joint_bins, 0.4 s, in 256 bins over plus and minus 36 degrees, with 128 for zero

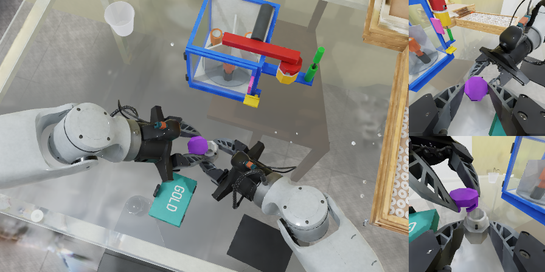R joints 102 48 -142 -96 28 2 21, 369 24 19, 37 84 -39, 92 -40 0, 40. L joints 62 -27 -27 -118 -45 26 -9, 358 47 70, 36 -66 -66, -88 -47 -1, 40. Camera 123 -42 834, 32 10 -94, 30 -95 0

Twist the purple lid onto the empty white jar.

128 128 128 128 128 128 128 0 124 117 130 134 131 130 128 0
